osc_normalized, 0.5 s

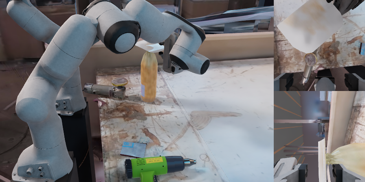R 468 241 330, -56 83 1, -1 0 -100, 39. L 311 266 404, -2 3 -100, -2 -100 -3, 78. Camera 283 -1026 781, 4 88 -48, 100 -5 0

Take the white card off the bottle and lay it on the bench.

[0.004, -0.004, 0.000, 0.005, 0.003, 0.005, 1.00, 0.000, 0.000, 0.000, 0.000, 0.000, 0.000, -1.00]
